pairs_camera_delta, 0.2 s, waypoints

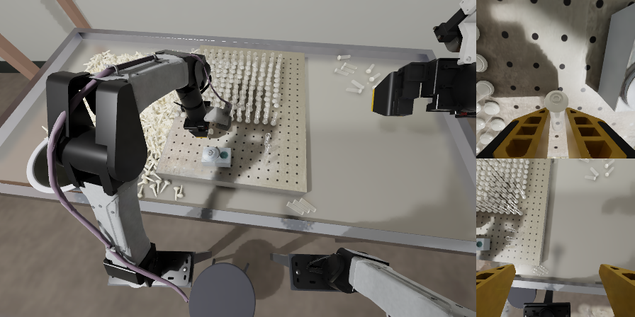R 288 -93 307, 3 -8 100, 100 3 -3, 94. L -112 -90 619, 8 47 88, -8 88 -46, 14. Camera 608, -1 -43 -90

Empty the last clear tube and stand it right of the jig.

R: rotation rx=+0.1 ry=+0.0 rz=+0.1 grip=+1 | L: position x=+3 y=-9 z=-16 rotation rx=+1.9 ry=+2.7 rz=-1.3 grip=-5
